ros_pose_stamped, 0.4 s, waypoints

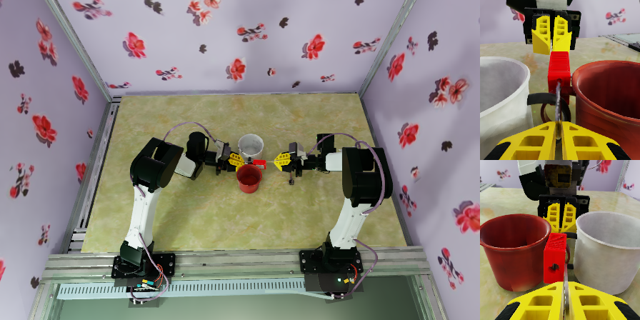R 334 -150 82, 12 98 -16, 99 -11 8, 3. L 345 -20 57, -17 -98 -6, -99 17 -3, 4. Camera -162 -8 947, 51 -1 -86, -2 -100 0
right_pose: {position: {x: 0.3342, y: -0.1504, z: 0.0821}, orientation: {x: -0.549, y: -0.527, z: -0.505, w: 0.408}}
right_gripper: {position: 0.0030}
left_pose: {position: {x: 0.3453, y: -0.0199, z: 0.0567}, orientation: {x: 0.462, y: -0.563, z: 0.449, w: 0.517}}
left_gripper: {position: 0.0040}

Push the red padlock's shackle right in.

right_pose: {position: {x: 0.3295, y: -0.1749, z: 0.0871}, orientation: {x: -0.545, y: -0.527, z: -0.506, w: 0.412}}
right_gripper: {position: 0.0000}
left_pose: {position: {x: 0.3434, y: -0.0180, z: 0.0546}, orientation: {x: 0.530, y: -0.585, z: 0.380, w: 0.482}}
left_gripper: {position: 0.0000}
